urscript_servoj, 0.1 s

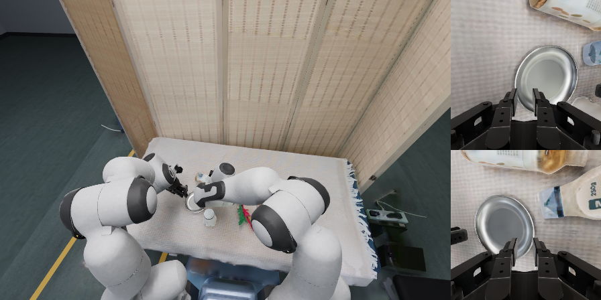R joints 22 19 17 -132 28 163 -25, 443 123 82, 5 33 -94, -14 -93 -33, 22. L joints 24 13 -15 -139 -25 142 -8, 463 265 69, -6 -33 -94, -12 -93 33, 22. Camera -59 -11 1091, 64 4 -76, 5 -100 -1
servoj([0.3871, 0.3403, 0.2985, -2.3023, 0.4974, 2.8417, -0.4426]) # right
rq_move(189) # right
servoj([0.4103, 0.2273, -0.2705, -2.4238, -0.4421, 2.4864, -0.1358]) # left
rq_move(189) # left

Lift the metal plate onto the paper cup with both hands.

servoj([0.3801, 0.3627, 0.3081, -2.2983, 0.5082, 2.8638, -0.4601]) # right
servoj([0.4117, 0.2211, -0.2724, -2.4265, -0.4510, 2.4843, -0.1293]) # left
